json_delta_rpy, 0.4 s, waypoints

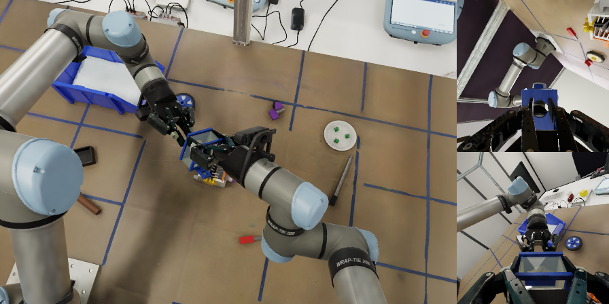R 485 -7 312, 44 81 -39, 58 -58 -57, 74. L 488 39 266, -72 -70 -2, 59 -59 -56, 28. Camera 256 -122 972, 30 7 -95, 22 -98 0

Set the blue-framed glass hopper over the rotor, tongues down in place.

{"right": {"grip": 0.55}, "left": {"position": {"x": -12.9, "y": -11.5, "z": 0.4}, "rotation": {"roll": 0.1, "pitch": -0.4, "yaw": 0.0}, "grip": 1.00}}
